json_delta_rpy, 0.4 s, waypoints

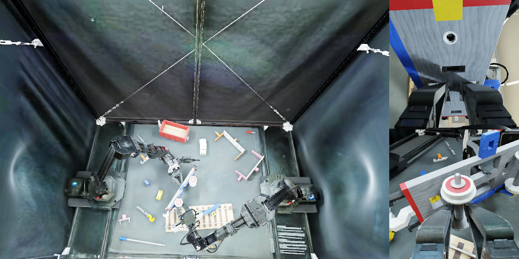R -76 68 110, 83 48 -27, 48 -87 -7, 12. L 5 56 109, -85 -52 1, 0 2 100, 15. Camera -229 15 1235, 45 -1 -89, 2 -100 2

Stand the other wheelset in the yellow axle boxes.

{"right": {"rotation": {"roll": -0.9, "pitch": -0.3, "yaw": 0.1}, "grip": 0.40}, "left": {"position": {"x": 0.0, "y": 0.0, "z": -0.2}, "rotation": {"roll": -0.3, "pitch": -0.1, "yaw": 0.1}, "grip": 0.00}}
